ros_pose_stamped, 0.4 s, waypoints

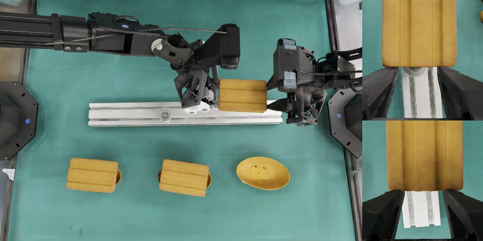R 33 -196 129, 2 45 -89, 100 -6 -1, 38. L 44 -74 124, -20 -58 -79, -98 7 20, 38. Camera -130 0 681, 20 0 -98, 0 -100 -1
right_pose: {position: {x: 0.0328, y: -0.1963, z: 0.1286}, orientation: {x: -0.710, y: -0.664, z: -0.165, w: 0.165}}
right_gripper: {position: 0.0380}
left_pose: {position: {x: 0.0444, y: -0.0737, z: 0.1237}, orientation: {x: 0.668, y: -0.669, z: 0.142, w: 0.292}}
left_gripper: {position: 0.0382}

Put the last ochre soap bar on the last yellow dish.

right_pose: {position: {x: -0.0173, y: -0.2061, z: 0.1286}, orientation: {x: -0.695, y: -0.674, z: -0.180, w: 0.176}}
right_gripper: {position: 0.0376}
left_pose: {position: {x: -0.0057, y: -0.1034, z: 0.1537}, orientation: {x: 0.665, y: -0.652, z: 0.178, w: 0.317}}
